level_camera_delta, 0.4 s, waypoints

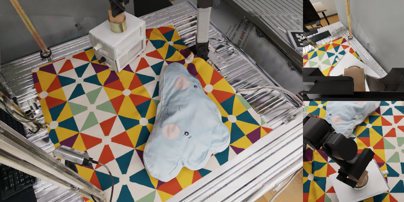R -158 575 814, -74 67 5, 7 1 100, 74. Camera 869, 1 87 50, 100 -1 0

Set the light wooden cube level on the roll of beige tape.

R552443495500500499501
